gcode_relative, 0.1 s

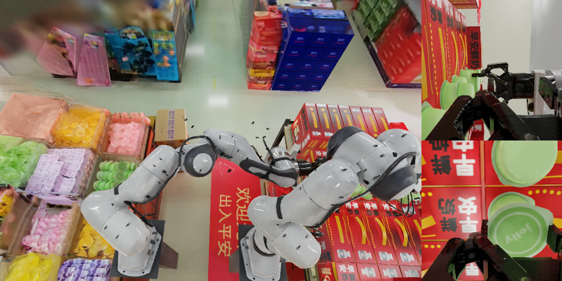R 257 -813 248, -1 0 -100, 100 0 -1, 67. L 331 -590 330, 14 -99 0, 0 0 100, 59. Camera -142 -35 1321, 51 1 -86, 4 -100 1

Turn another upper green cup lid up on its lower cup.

T1 G91 G1 X-0.1 Y0.4 Z-0.6 A0.0 B0.0 C0.0 S86.0
T2 G91 G1 X0.0 Y0.0 Z0.0 A0.0 B0.0 C0.0 S58.5
